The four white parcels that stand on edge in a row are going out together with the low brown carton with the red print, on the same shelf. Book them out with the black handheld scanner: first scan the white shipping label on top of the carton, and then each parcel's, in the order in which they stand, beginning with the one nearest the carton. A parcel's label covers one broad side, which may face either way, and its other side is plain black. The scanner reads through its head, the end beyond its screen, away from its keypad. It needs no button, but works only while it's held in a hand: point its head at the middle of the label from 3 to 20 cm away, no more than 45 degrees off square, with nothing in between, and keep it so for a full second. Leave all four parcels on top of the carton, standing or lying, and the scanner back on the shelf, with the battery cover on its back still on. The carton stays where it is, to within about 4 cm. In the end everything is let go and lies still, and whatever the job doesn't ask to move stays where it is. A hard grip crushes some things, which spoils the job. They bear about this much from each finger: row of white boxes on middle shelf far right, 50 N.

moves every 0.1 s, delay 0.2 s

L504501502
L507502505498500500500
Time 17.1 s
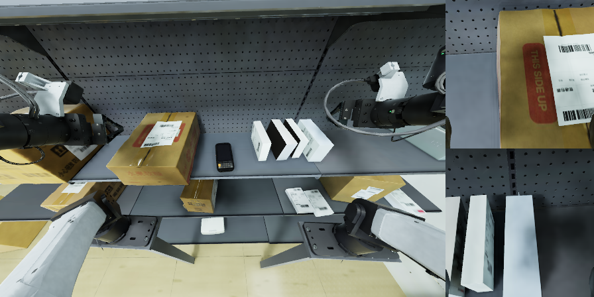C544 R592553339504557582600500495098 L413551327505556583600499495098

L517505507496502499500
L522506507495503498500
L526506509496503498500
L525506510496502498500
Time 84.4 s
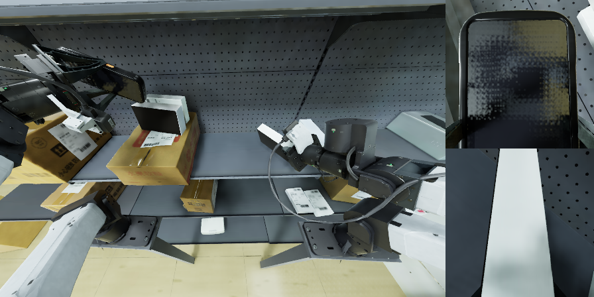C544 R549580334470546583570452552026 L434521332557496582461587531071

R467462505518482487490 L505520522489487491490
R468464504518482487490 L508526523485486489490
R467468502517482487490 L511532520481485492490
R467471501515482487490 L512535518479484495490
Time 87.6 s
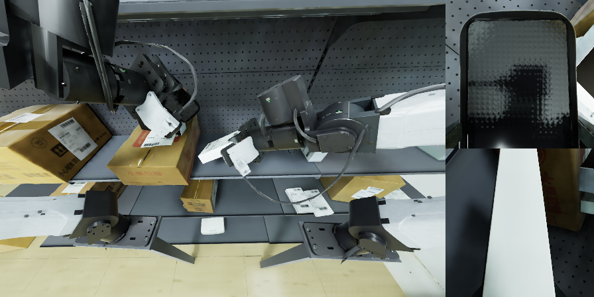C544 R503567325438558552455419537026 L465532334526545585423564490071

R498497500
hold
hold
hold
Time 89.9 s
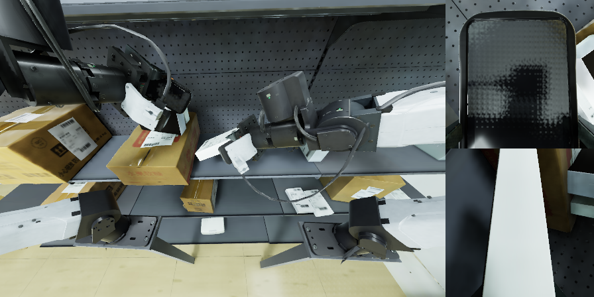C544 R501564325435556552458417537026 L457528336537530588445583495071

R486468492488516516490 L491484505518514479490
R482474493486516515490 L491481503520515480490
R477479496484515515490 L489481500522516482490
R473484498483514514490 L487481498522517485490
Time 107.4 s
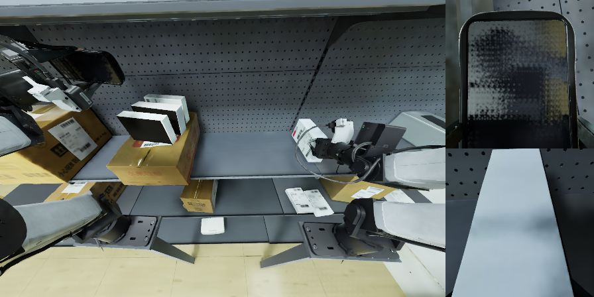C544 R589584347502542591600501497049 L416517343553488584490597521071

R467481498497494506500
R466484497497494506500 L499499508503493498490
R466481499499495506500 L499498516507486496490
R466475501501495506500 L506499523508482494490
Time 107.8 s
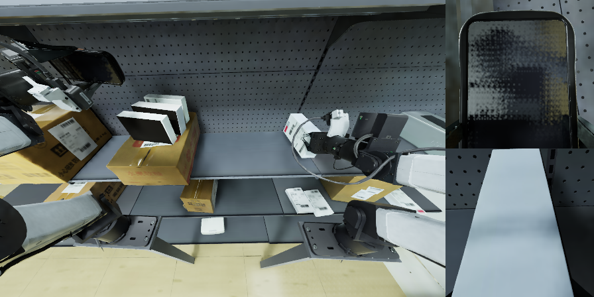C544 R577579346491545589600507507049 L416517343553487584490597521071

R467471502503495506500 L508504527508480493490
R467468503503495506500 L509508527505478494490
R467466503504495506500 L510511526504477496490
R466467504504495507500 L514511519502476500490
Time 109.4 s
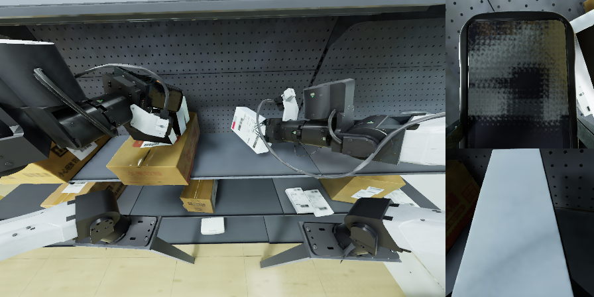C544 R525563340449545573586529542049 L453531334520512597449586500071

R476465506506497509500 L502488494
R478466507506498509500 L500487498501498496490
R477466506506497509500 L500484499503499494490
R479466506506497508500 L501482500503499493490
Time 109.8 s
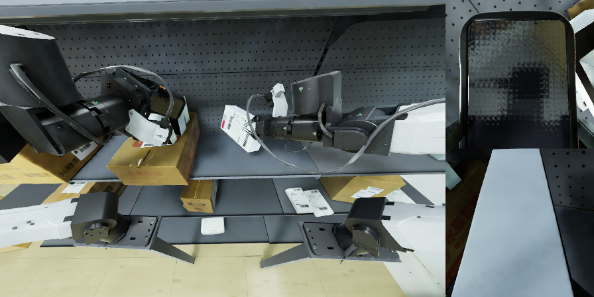C544 R518561339444545569582533546049 L454532331520518596442581496071

R483466507507498508500 L503480500504500492490
R486468507507498507500 L503480500504501492490
R487470506506498507500 L503482500503501493490
R486472506506498506500 L503485500503501494490
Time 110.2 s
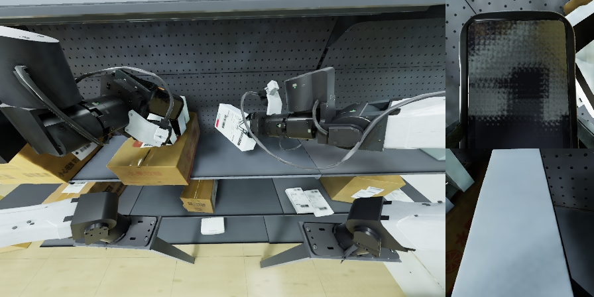C544 R514559339441544568581535548049 L453532331519518597443582496071

R484472505506498506500 L503491500502501496490
R483473505505498506500 L503496500
R486473505506498506500 L502499500
R490472506506499506500
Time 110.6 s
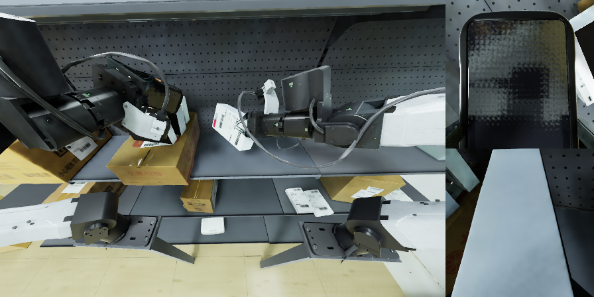C544 R511559339439544566580535549049 L454528331520514597447585498071

R492473507506500506500
R493473507506500506500
R493473507506500506500
R493473507506500506500
R494476506506500505500
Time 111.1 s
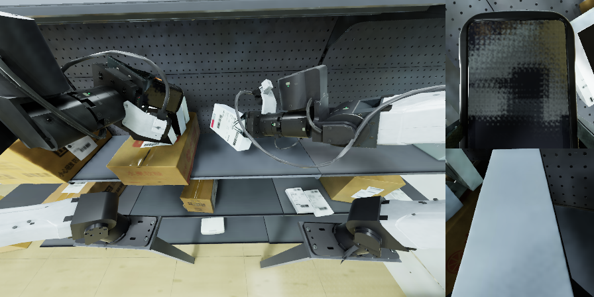C544 R510558339439544566579536549049 L454528331520514597447585499071

R496484504504500504500
R498494501
hold
hold
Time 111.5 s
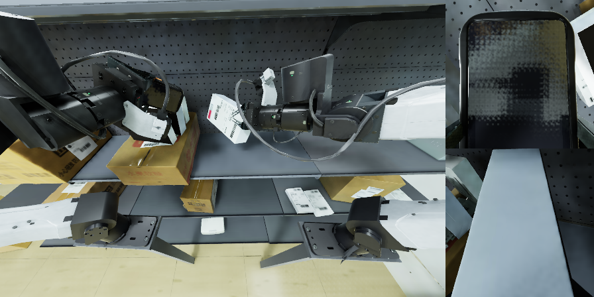C544 R509552341437537568577537551049 L454528331520514597447585499071

hold
hold
hold
hold
R501502500
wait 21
R496499491500494499500 L502497504500504492490
R491497481500489498500 L504494508500509485490
R486493470500484497500 L497495515499509480490
R482488462501479497500 L493498520497508478490
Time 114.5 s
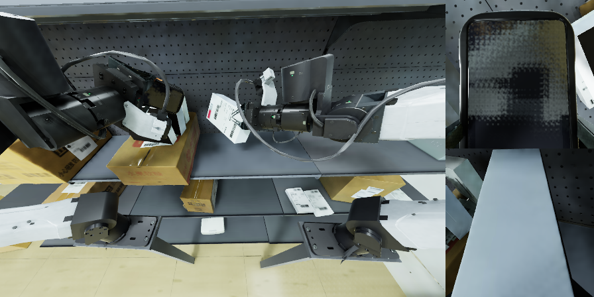C544 R508552340436538567577537552049 L454528331522515596448585499071

R479484458502477498500 L489500521498508475490
R478481458502477498500 L489499520500508473490
R475478459503477498500 L488500518499509473490
R474475460503477499500 L486496516499510473490
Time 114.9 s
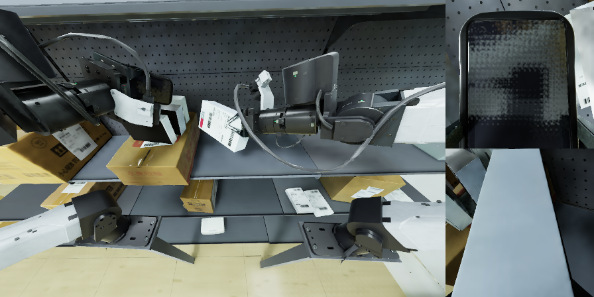C544 R503552329426541553567535565049 L443527340520513597468595494071

R472476463504477499500 L483493513500510473490
R471479464505477498500 L483495511501511474490
R466483470506478498500 L483498507501513475490
R463487474507479498500 L483500506501514477490
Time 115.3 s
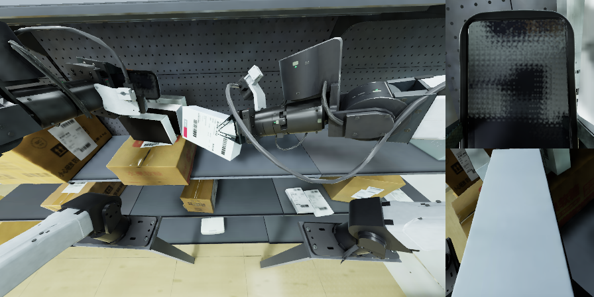C544 R495547318417541538552533579049 L431528345519512597492599489071

R459488483509482499500 L481501503500516479490
R457485489511484500500 L481502502500517481490
R454483497513486502500 L478502499501519483490
R454482502514488503500 L477503498501520486490
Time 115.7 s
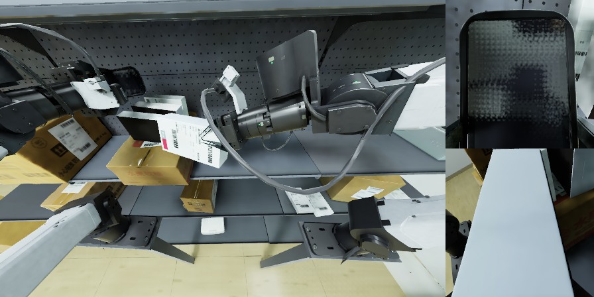C544 R483549312414545524539527588049 L418529348523510597514598487071

R455484506514490503500 L476506496500521489490
R456486508514492503500 L477507495499520491490
R468485506511494504500 L489501494500517494490
R468486508511495503500 L490496496500512496490
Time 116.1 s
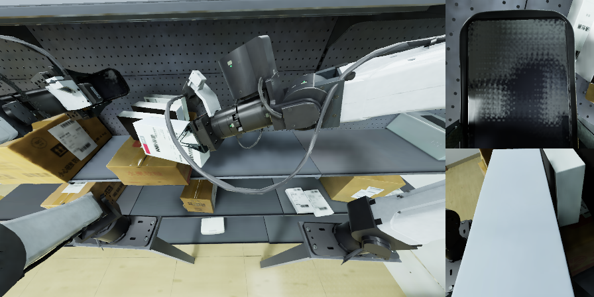C544 R470550313413545520531518593049 L405534350534509593529593480071

R466487510512495502500 L487500499498509494490
R458488513513494502500 L488505499496506493490
R458491513513494502500 L494509498496504493490
R469492509511495502500 L504507495497504494490
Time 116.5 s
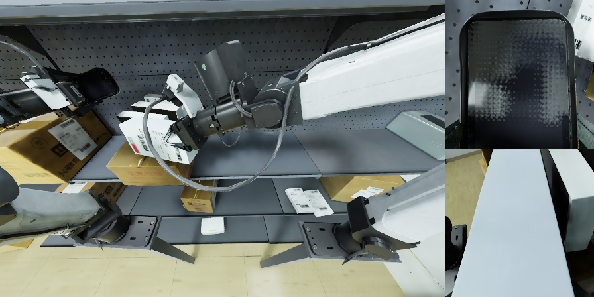C544 R460551317413545521528510596049 L398532351540508591530593479071

R474492507509496503500 L506504494498504495490
R476491506508496503500 L505504495498504495490
R475490506508497504500 L505503495498504496490
R480490504507497504500 L504502496499503496490
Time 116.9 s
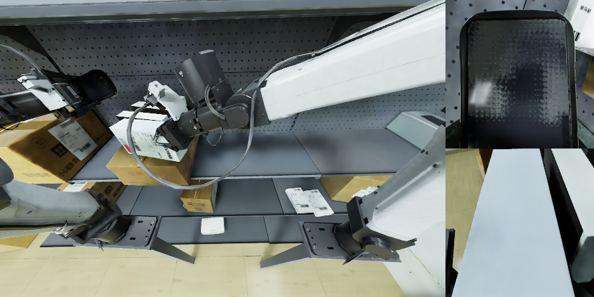C544 R453554320413545521525503597049 L398534351541509591531592477071

R487493500505497503500 L502501497499502497490
R492494499503498503500 L501502499
R493495499503498503500 L500502499
R494498499502498503500
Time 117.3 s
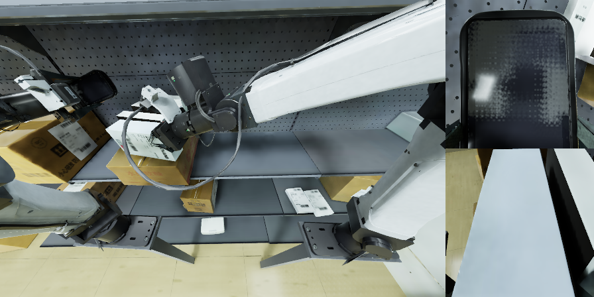C544 R450555321413545521524500597048 L399534350544508590533591476071

R494502498501498502500
R496507497
R496508497
R496508496499498501500
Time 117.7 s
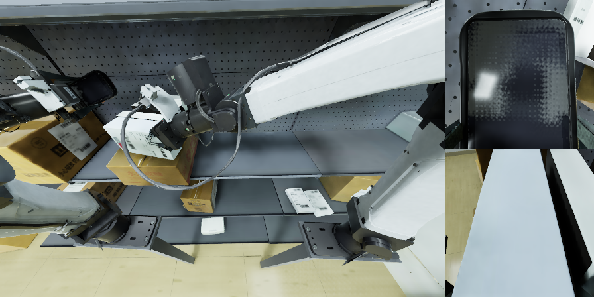C544 R449554321412542522524499597048 L399534350544508589534591475071

R495504496
R495502496
R495501496
R495501496
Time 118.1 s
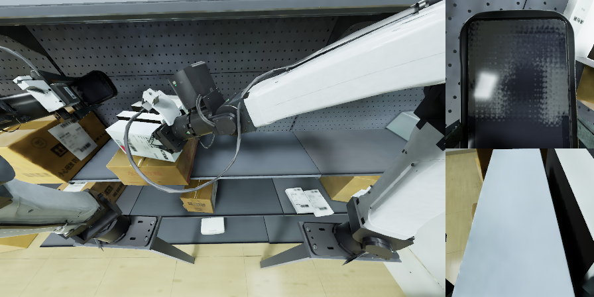C544 R449556321412543522524499597048 L399534350544508589534591475071

R496501496
R496502496
R497501496
R497500497
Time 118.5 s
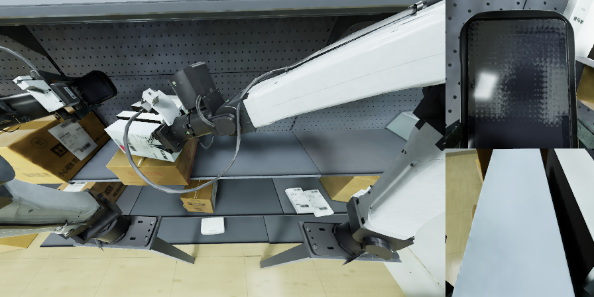C544 R449556321412542522524499597048 L399534350544508589534591475071

R499500498
hold
hold
hold
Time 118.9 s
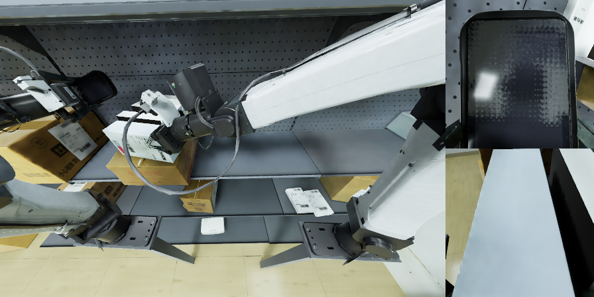C544 R448557320411542520522500598048 L399534350544508589534591475071

hold
hold
R500500500500500500518
R500500500500500500518
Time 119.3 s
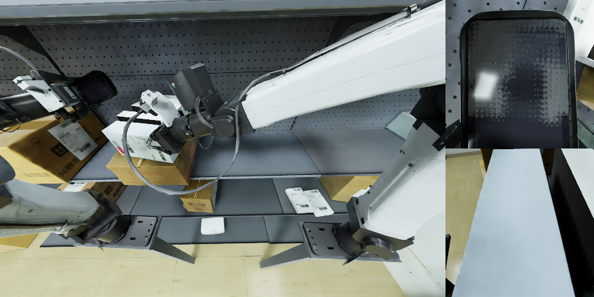C544 R448557320411542520522500598048 L399534350544508589534591475071

R500501500500500499511
R502504500
R502505500
R502504500
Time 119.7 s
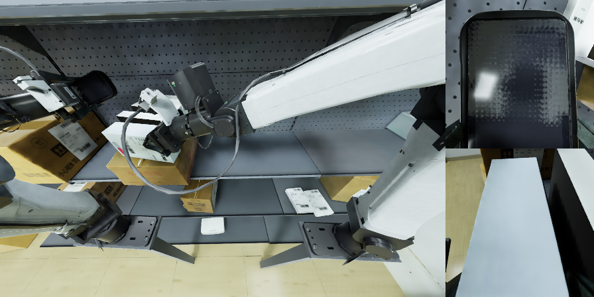C544 R447555320410540520522500598066 L399534350544508589534591475071

R505495500500500502500 L506495503502496498490
R509486499502499507500 L511489505504492495490
R520484497502499513500 L522486506505490493490
R531480495503499517500 L528480506507490491490
R539479494504500518500 L527478507507489490490
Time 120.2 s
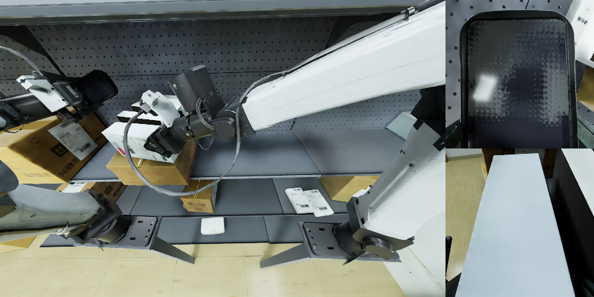C544 R449557319410540519521500598066 L401534350541507591538589476071

R540477496505501518500 L523480507506487489490
R529477498504501516500 L512485507504488491490
R529483500503502510500 L511488506504486491490
R533489502502504505500 L512491506504485491490
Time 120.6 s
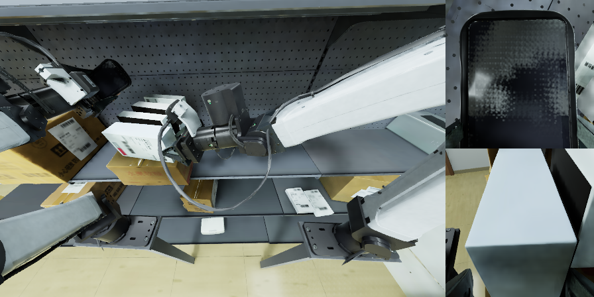C544 R462559316406530519521502598066 L415528351539499592547586481071

R530492502501504503500 L510494505503487492490
R533495507501507501500 L513493503503487492490
R536500511500510500500 L511492504503485491490
R532503511499509499500 L508495504502486493490
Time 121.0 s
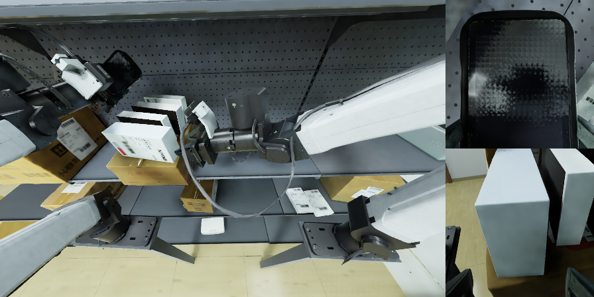C544 R470557316406527522523502597066 L422525352533495594553583485071

R535501511499510499500 L511493502503486493490
R538500512499510499500 L511491503503484492490
R546503511499512498500 L521489501503485490490
R549504511499512497500 L524486500503485489490
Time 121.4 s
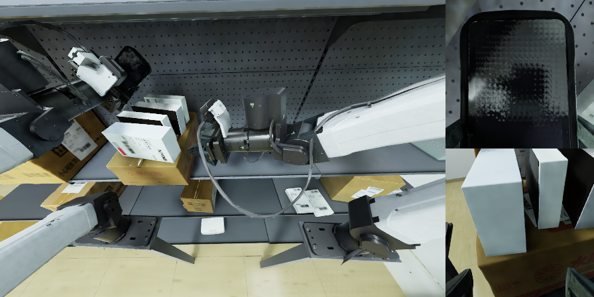C544 R480558318408528528530503595066 L432525353528495596559580487071

R547504510499512497500 L519482499503483488490
R547507509499511497500 L517477499504482486490
R534508506499508497500 L502474499506483488490
R533510505498507496500 L503472498506484487490
